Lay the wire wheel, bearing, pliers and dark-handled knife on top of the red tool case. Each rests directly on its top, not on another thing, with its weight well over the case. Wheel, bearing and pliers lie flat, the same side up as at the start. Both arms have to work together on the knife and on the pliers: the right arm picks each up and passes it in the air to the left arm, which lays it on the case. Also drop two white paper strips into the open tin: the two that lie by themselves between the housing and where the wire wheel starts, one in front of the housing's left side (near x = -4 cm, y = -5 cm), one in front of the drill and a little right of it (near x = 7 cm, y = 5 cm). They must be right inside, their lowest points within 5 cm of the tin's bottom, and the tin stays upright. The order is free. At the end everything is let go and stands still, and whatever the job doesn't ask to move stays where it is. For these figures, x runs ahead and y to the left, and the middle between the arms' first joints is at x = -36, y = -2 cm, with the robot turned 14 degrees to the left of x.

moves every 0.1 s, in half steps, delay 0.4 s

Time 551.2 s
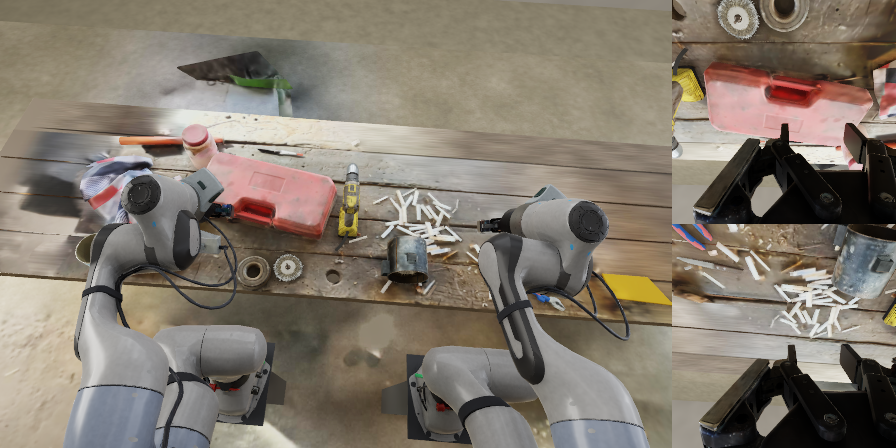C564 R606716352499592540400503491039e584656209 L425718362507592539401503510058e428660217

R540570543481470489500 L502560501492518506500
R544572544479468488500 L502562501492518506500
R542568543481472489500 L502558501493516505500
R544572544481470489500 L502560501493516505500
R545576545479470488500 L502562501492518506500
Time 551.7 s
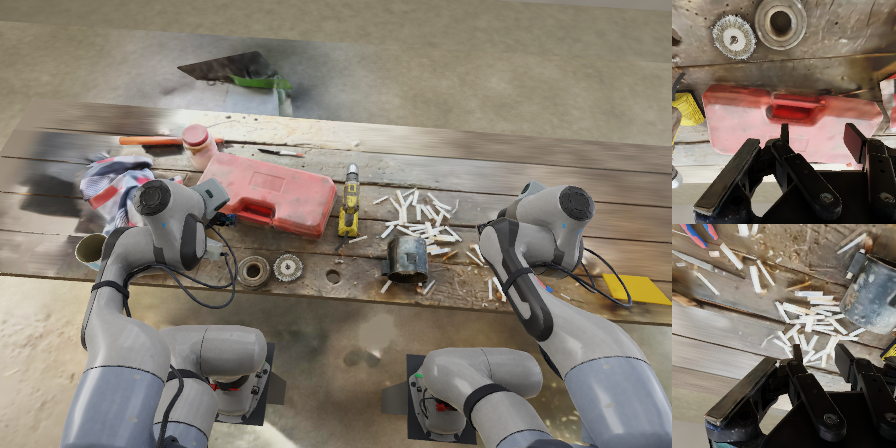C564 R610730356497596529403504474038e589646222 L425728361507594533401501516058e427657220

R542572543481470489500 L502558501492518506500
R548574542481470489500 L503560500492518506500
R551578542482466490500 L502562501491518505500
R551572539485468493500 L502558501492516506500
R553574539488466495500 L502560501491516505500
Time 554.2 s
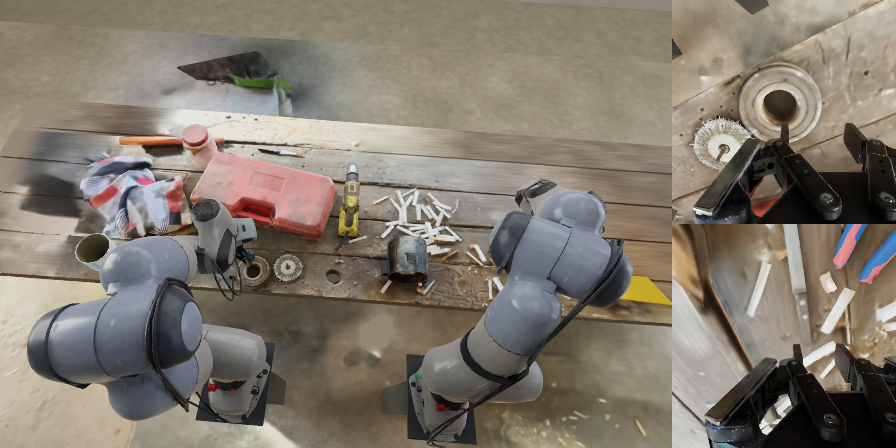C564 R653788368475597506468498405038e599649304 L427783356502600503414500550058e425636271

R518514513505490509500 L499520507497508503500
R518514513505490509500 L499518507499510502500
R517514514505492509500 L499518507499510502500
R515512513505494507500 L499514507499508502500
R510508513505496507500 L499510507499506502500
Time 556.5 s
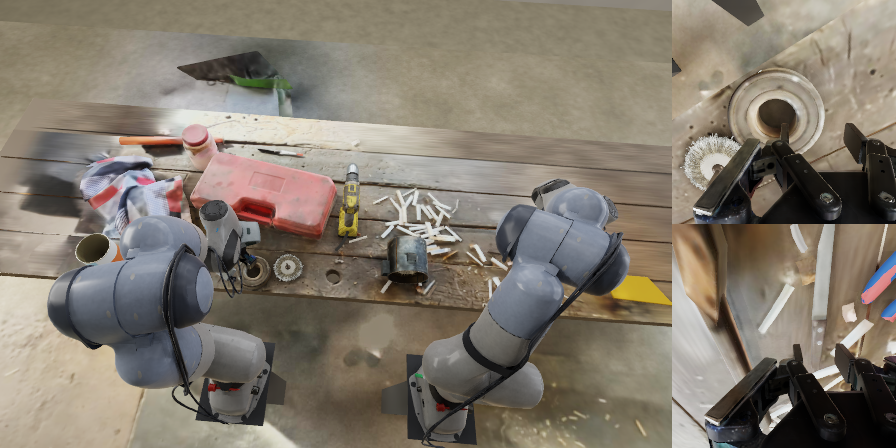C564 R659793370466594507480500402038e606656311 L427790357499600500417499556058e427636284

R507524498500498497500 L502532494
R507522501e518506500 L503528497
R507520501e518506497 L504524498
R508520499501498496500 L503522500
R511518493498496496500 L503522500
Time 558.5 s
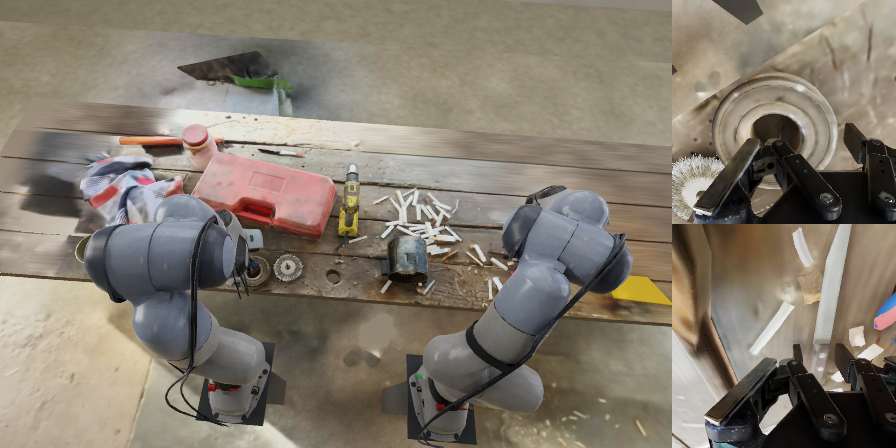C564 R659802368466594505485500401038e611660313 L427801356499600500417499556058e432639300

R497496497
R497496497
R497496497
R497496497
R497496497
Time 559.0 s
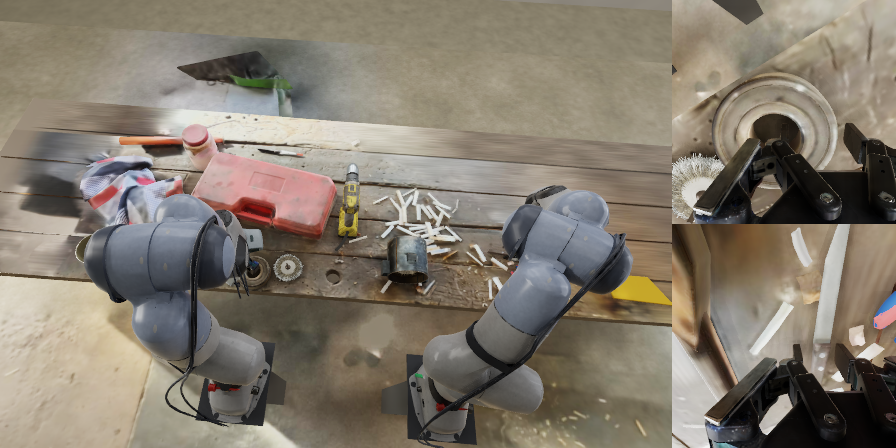C564 R659802368466594505484500401038e611660313 L426801356499600500417499556058e432639300

R498496499
hold
hold
hold
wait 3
R500502500500500500462 L500500500500500500460
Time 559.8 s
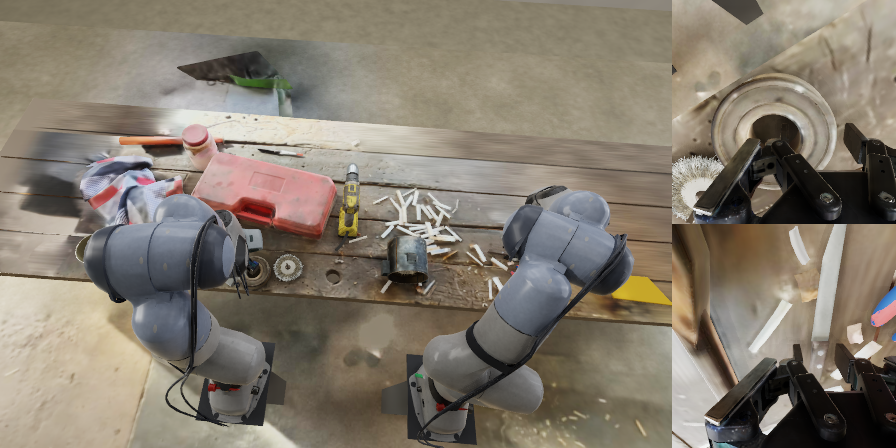C564 R659802368466594505484500401038e610659312 L427801356499600500417499556058e432639300

R500502500500500500462 L500500500500500500460
R500502500500500500463 L500500500500500500460
R500502500500500500477 L500500500500500500460
R500502500500500500485 L500500500500500500467
R500502500500500500485 L500500500500500500467
R500502500500500500485 L500500500500500500467
hold
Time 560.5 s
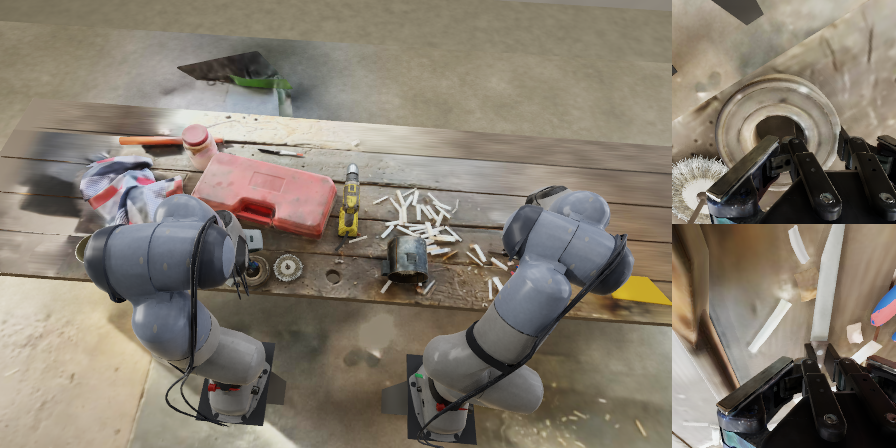C564 R659802368466594505484500401016e610659312 L427801356499600500417499556034e432639300

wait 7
R489466504 L497460510
R478430508 L491420521
R460398514 L489382529
R443374518 L491346545504496495490
R449396512 L498364543509496495490
R438404509 L492364550509498495490
R430414507 L485368555507502498490
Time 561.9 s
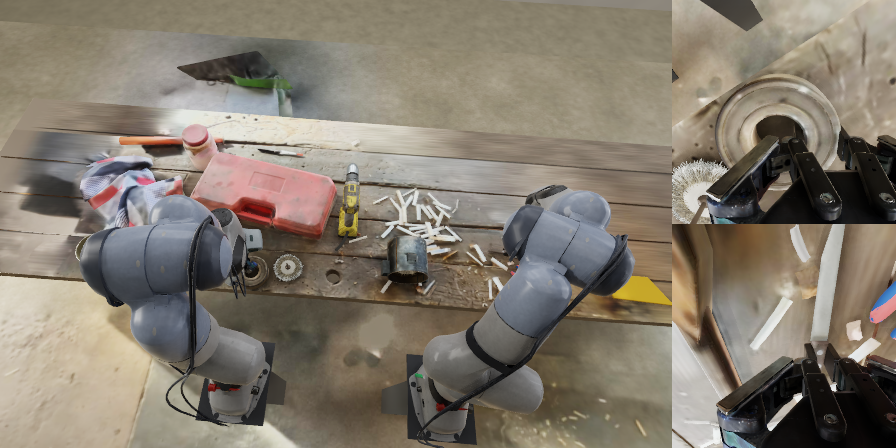C564 R658798369467594505484500401016e609657310 L425799356498600496418500558034e430638295

R423424509 L475386570504508501490
R419428513 L467400590504514501490
R424436513 L465420593504518501490
R426438511 L464442597503520503490
R429440511 L467462603502522501490
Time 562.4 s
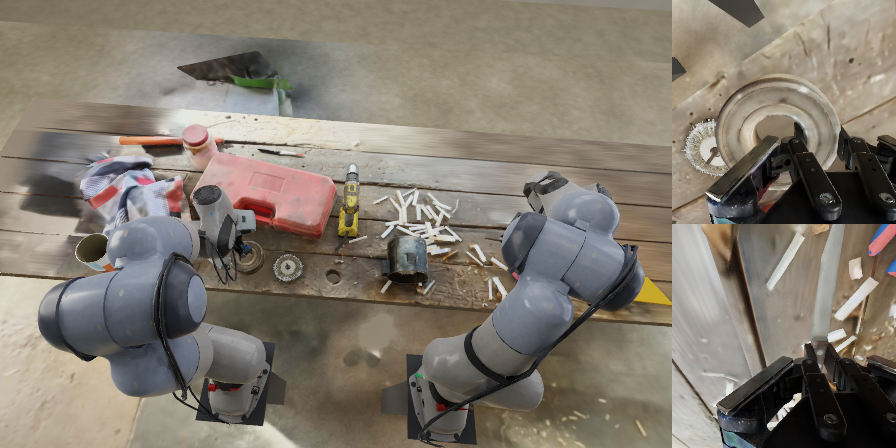C564 R646780375467594506484501401016e602648300 L424777365501600498420501559034e425636279

R431442511 L471474604500522500490
R427442512 L472482609497524500490
R425440516 L470484615497524500490
R428442515 L471482614499524502490
R426440514 L468478617499524502490
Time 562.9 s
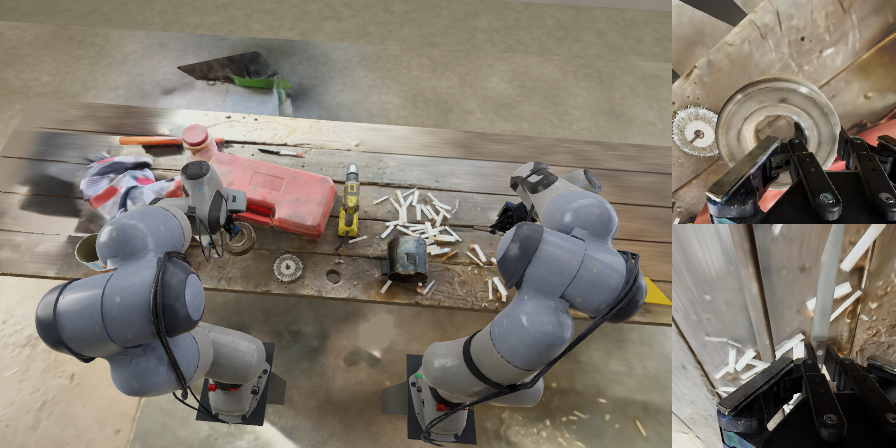C564 R635772378467594506484501401016e597644294 L418771377500600501427499569034e425636282

R426440514 L468476617500524500490
R430442512 L471474611500522500490
R427440512 L469472612500522500490
R426440514 L466472612500524500490
R429442514 L466472607500524500490
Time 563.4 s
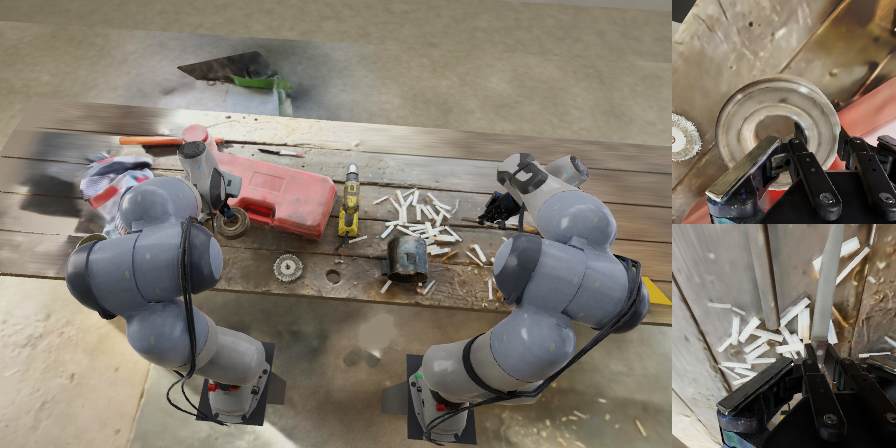C564 R622764383467594506484501401016e593641289 L412773394500600500439500580034e429639298

R429442514 L465472611500524500490
R428442515 L466472612500524500490
R433444515 L472472609500522497490
R432442516 L472472612500524497490
R429438519 L471472614501524498490
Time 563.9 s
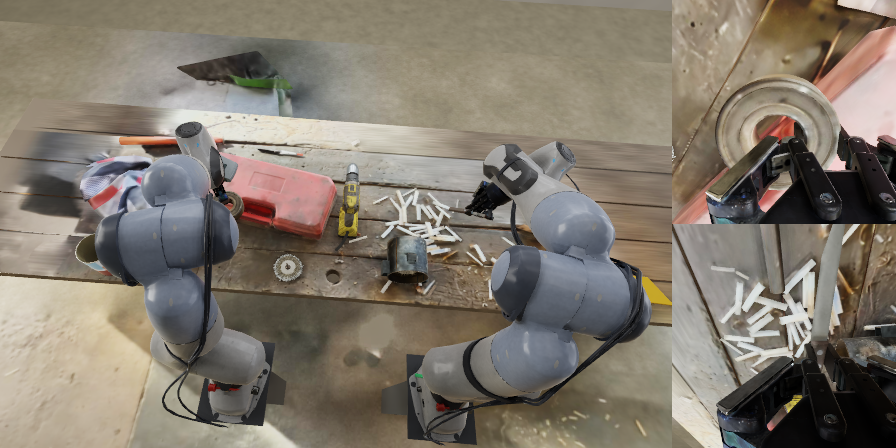C564 R610755387467594506484501401016e590639284 L406773410499600500453500588033e432645312

R434440520 L472470609500524500490
R428440524 L471472611500524500490
R424440526 L472472612501524498490
R431446523 L475472599501520498490
R427448525 L480478580501516498490
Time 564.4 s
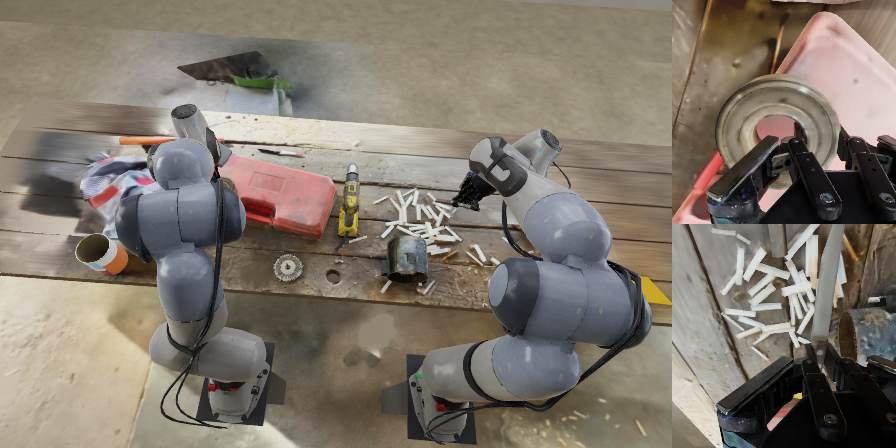C564 R596746391467594507484501401016e588638280 L400774428499600500468500595033e431654326

R424450526 L487482562500512500490
R431456523 L496480546500508497490
R427458525 L499484536
R423460527 L500490528
R430464525 L499488523
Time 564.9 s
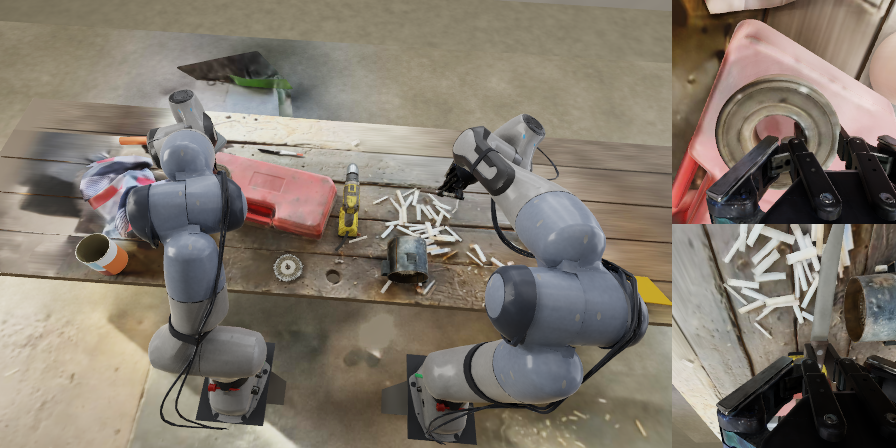C564 R583740395467594507484502401016e586638279 L396776440499600500479500598033e429662335

R423468530494502501490 L502490520
R500500500500500500490 L500500500500500500490
R500500500
R514504499
R506498502
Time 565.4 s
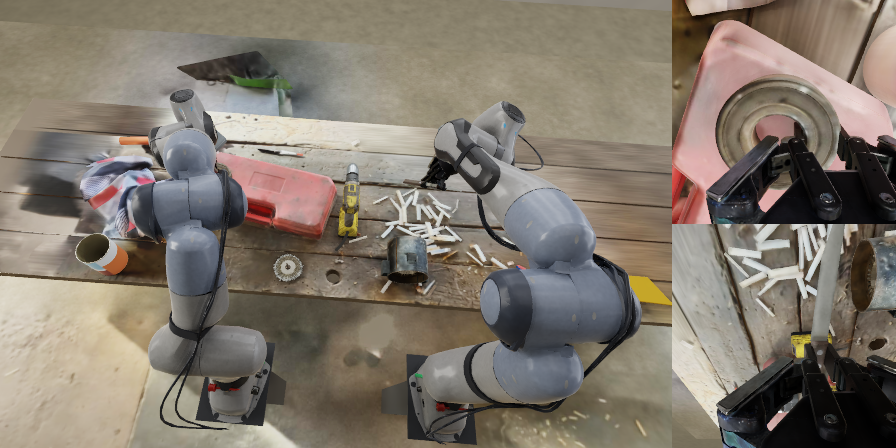C564 R569734399467594508483502401016e584638279 L395779442500600499480501598034e428665338

R502494504
R502494504
R474488512 L500500500500500500523
R447482523 L500500500500500500523
R428478531 L500500500500500500523
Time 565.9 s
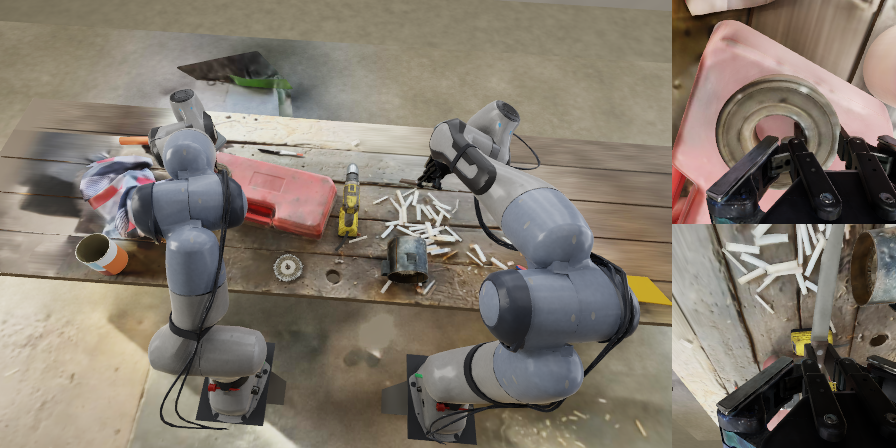C564 R569735399467594507482502402016e584638279 L395779442500600499480501598034e428665338

R410476540 L500470500500500500516
R405480546 L500440500
R409486550 L502418501
R411494554497504500490 L508410496498502499500
R412498557 L514414493
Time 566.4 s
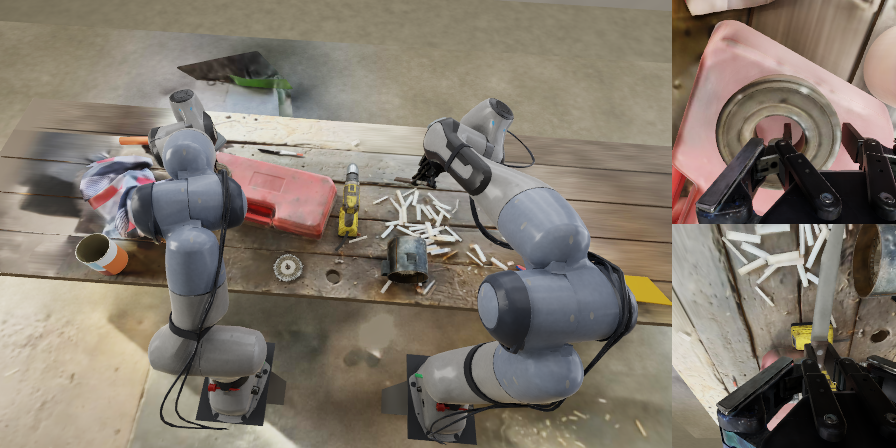C564 R562732400467594508484503401016e583638280 L395779442500600499480501598056e428664337

R416502558 L513428490496504499500
R412504559 L532438490495508496489
R409506560497504500490 L547442490496512492489
R412506557497506500490 L557446490496514492490
R409508557496506499490 L569442489497516487500
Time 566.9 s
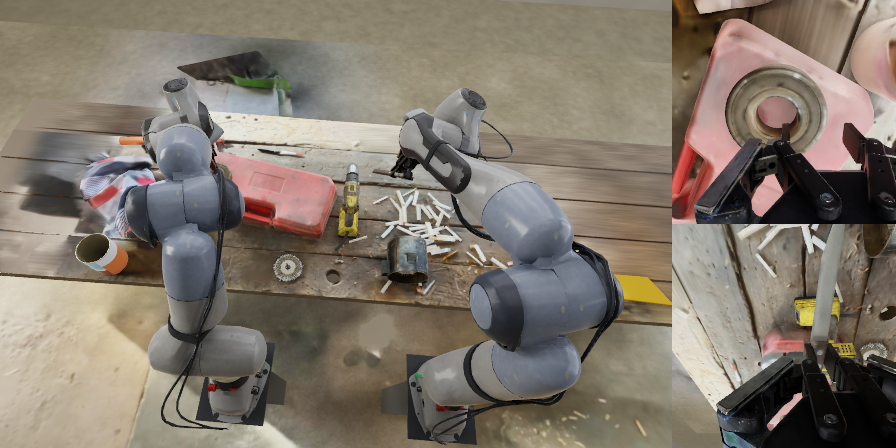C564 R544729406466594509483503401016e580639284 L398766443503600501481500598056e428661334

R406510557496506499490 L574438489497518485500
R410510555 L574438489497516482500
R406510557 L576436490498516480500
R405510559497504500490 L577436491498516480500
R409510557 L574438492498516480500
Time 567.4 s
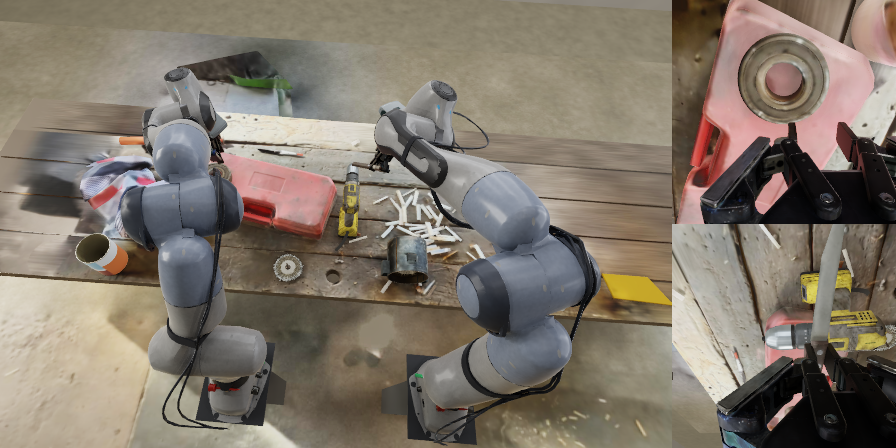C564 R529729411466594509481502402016e576641291 L408758442509600500489501599045e428658331

R406510557497506500490 L577438491498518480500
R403512557497506500490 L580436491498518480500
R406512554497506500490 L576440493497516482500
R403512555 L577438491497516482500
R402514556498504499490 L577438491498518480500
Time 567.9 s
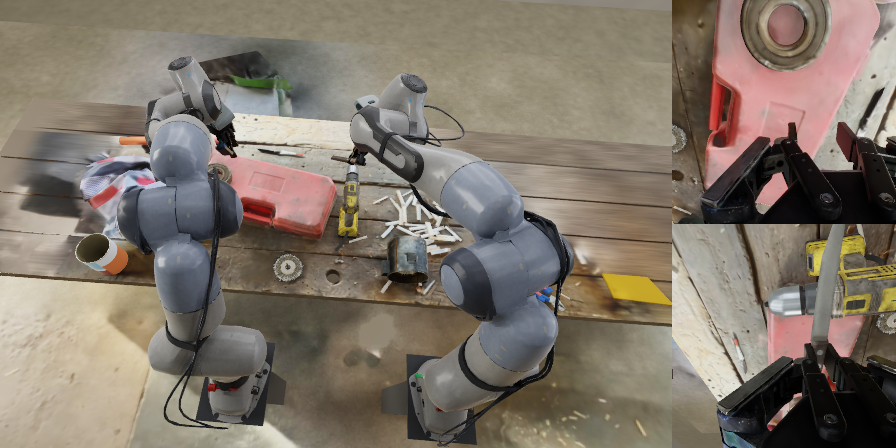C564 R514729417466594509480502402016e571646299 L422749441520598498500502600045e429655328

R406512554496504499490 L574440492498516480500
R401514553496504499490 L574438492498516480500
R404514550496504499490 L574438492497516482500
R408514548496504499490 L569442492497516482500
R430514538496504499490 L549454494497512487500
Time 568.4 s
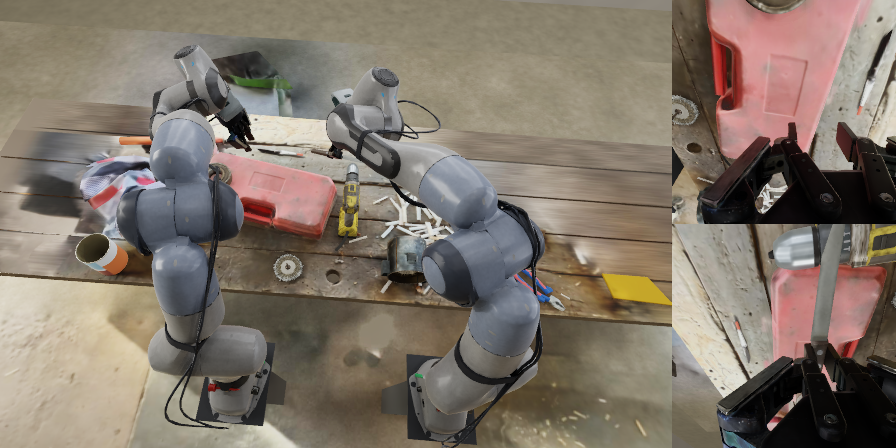C564 R498730424466594511477503403016e565652307 L437739440531595495512502599045e430654327

R439514533494502498490 L541462495497510487500
R449512530494502498490 L535468495498510490500
R453510526494502498490 L535470495498508490500
R456510525 L533472498496508492500
R459512521 L528476497496506492500
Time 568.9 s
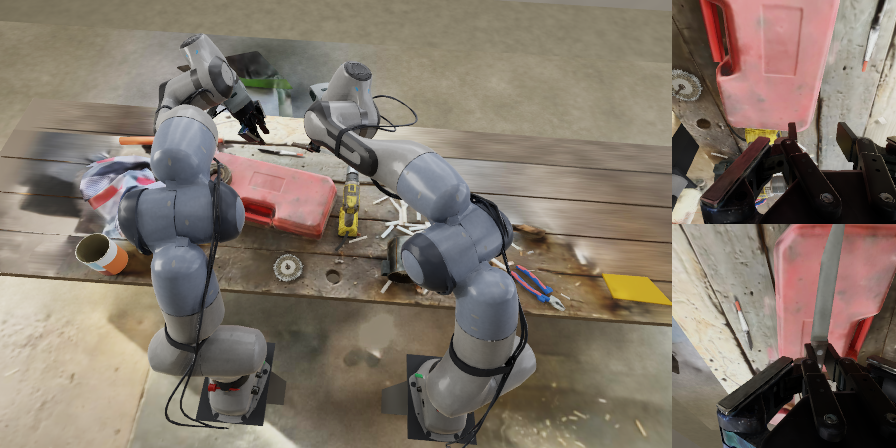C564 R484731429466593511475502403016e558660314 L449731439539592491520501598045e431654326

R463514519 L523478501496506492500
R466514516 L520482501498506493500
R469514513 L517484501497506495500
R469514513 L519486503497504495500
R473514511 L516488503497504495500
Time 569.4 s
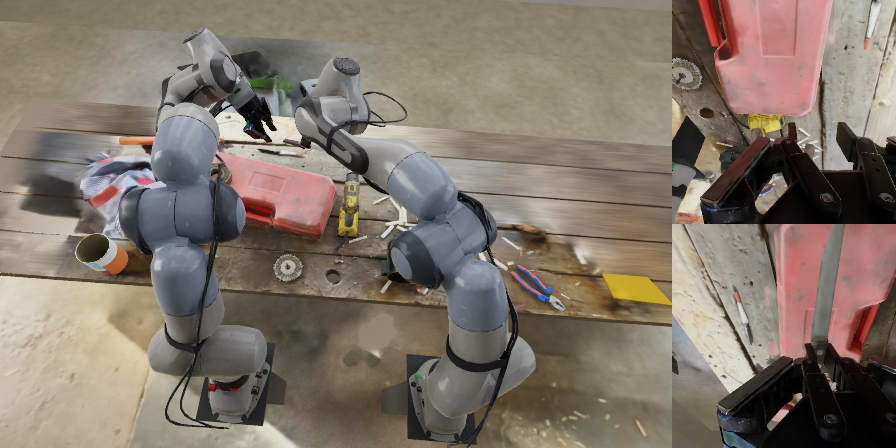C564 R478730433466593510475501403016e555666318 L455727438542590490525500597045e431654326

R477514509 L513490503497502495500
R482514506 L507494504
R486514504 L505496504
R487514503 L503496503
R489514501 L503496503
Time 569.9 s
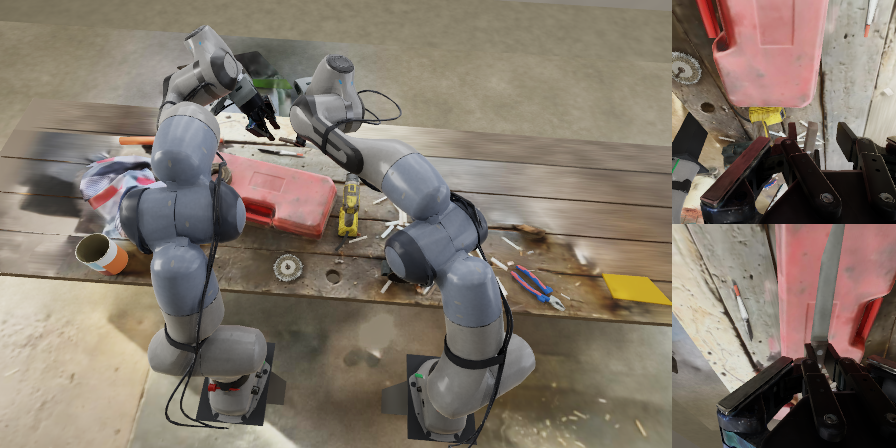C564 R474730434466593510474501403016e553670321 L457725438544589489527499596045e431654327

R489510504 L502496504
R491502508 L502498504
R496496507
R501492506
R503492503
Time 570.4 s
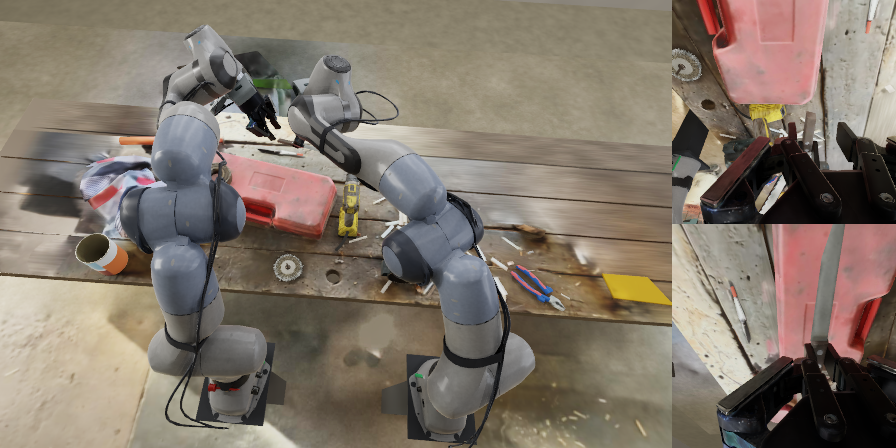C564 R473733434467594508474499403016e552672322 L458724438545588488527500596045e431655327

R504494498
R503498497
R501500496
R501500496
R501500496
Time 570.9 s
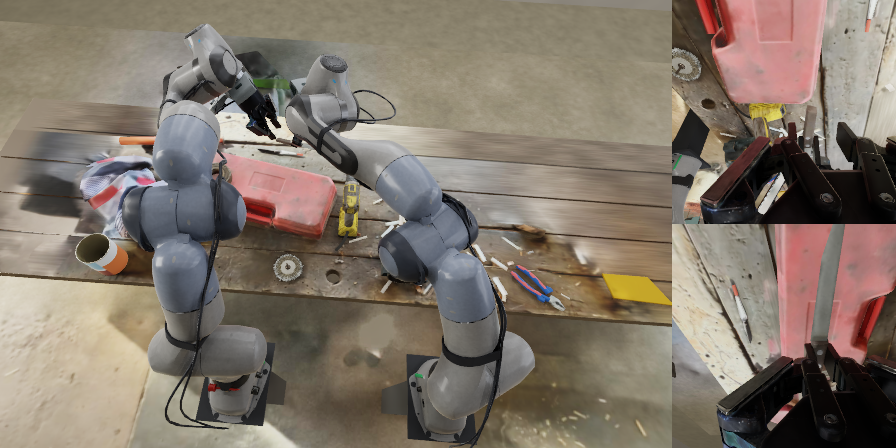C564 R472732435467594509474500403016e551674323 L458724439546588487527500596045e431655328

R501500496
R501500496
R501500496
R501500496
R501500496
R501500496
R501500496
hold
R500498497
R501496498
R501496498
R501496498
hold
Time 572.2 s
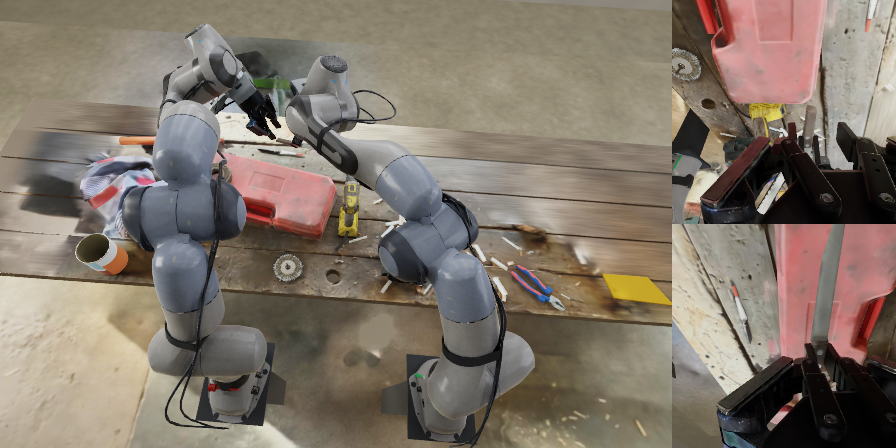C564 R473733435467594509474500403016e551674323 L458724439546588487527500596045e431655328

hold
hold
hold
hold
hold
hold
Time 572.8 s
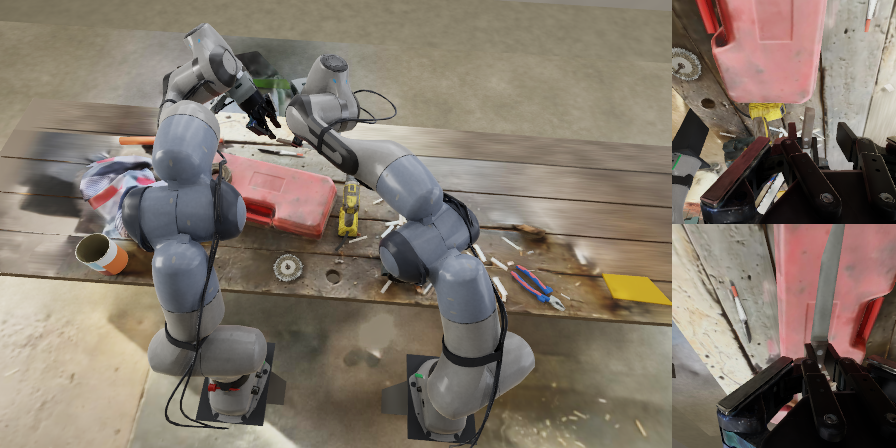C564 R473732434467594509474500403016e551673322 L458724439546588487527500596045e431655328

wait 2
L511514499
L518526497
L524534496
L523534498
L520528498
L516522500
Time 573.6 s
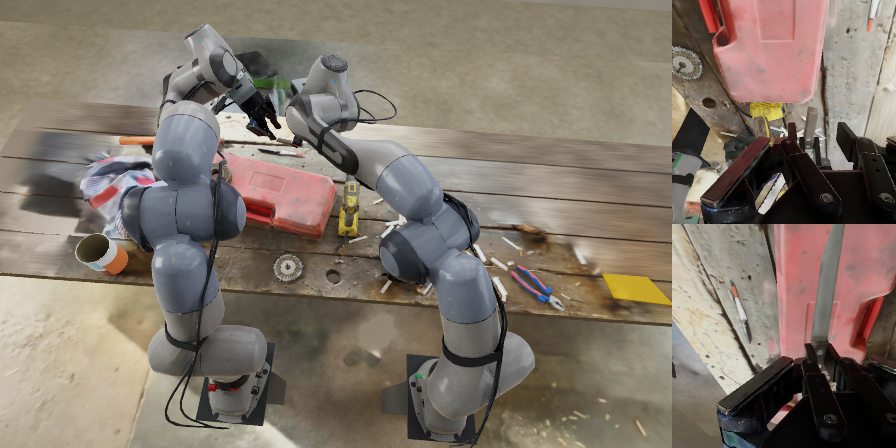C564 R473732435467594509474500403016e551673322 L459725438546588486527501596045e431655328

L513518500
L512516502
L512514502
L512514502
L507510504
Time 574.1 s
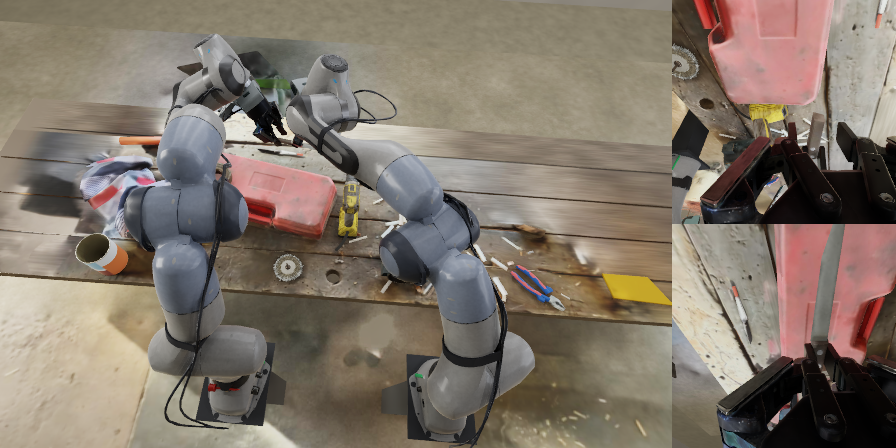C564 R473732435467594509474500403016e551673322 L462731437546588486527501596045e432655328

L505506504
L503502505
L502500507
L502498507
L502500507
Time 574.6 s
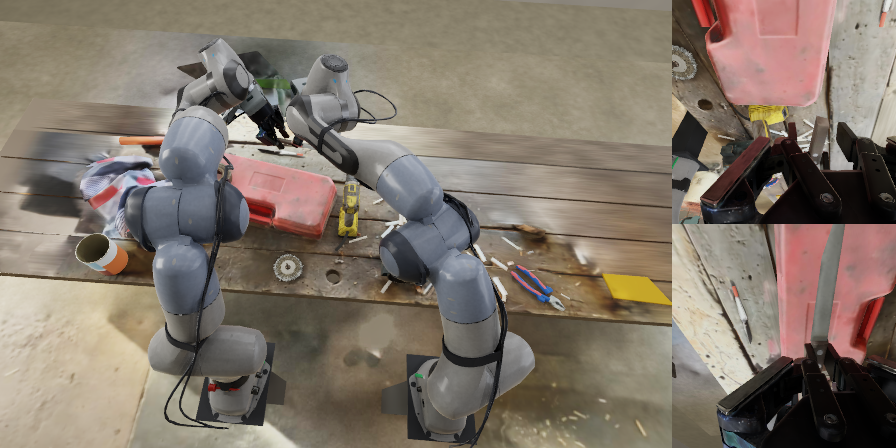C564 R473732435467594509474500403016e551673322 L464733436545588486527502596045e432655327

L503500505
hold
hold
hold
hold
hold
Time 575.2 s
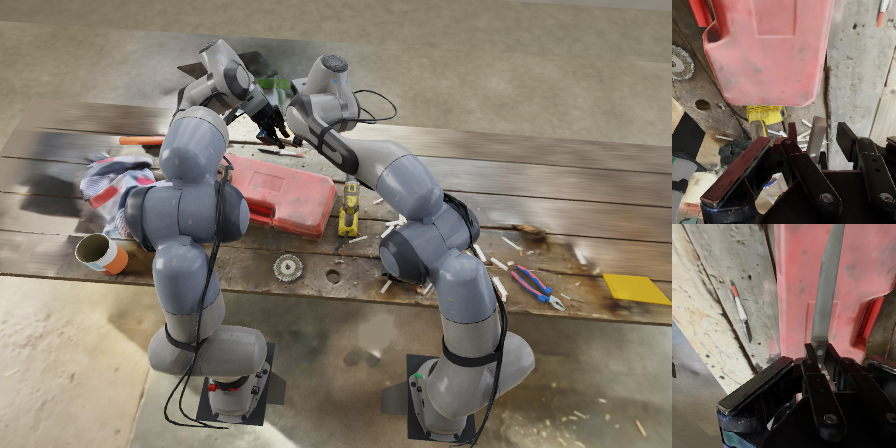C564 R473732435467594509474500403016e551673322 L464733437546588487527500596045e433654327

L497500500502502501460
L497500500502502501460
L497500500500502500460
L497502500500502500474
L497502500500502500487
L497502500500502500487
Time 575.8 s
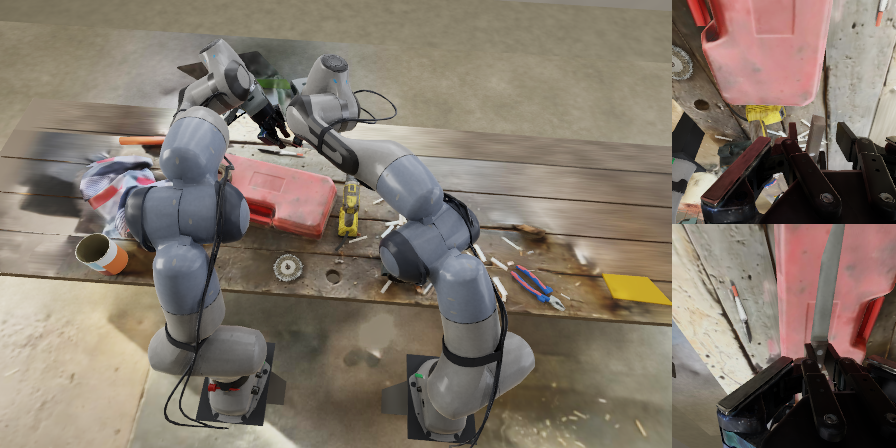C564 R473732435467594509474500403016e551673323 L464733437546588487527500596027e433654327

L497502500500502500487
hold
hold
hold
hold
hold
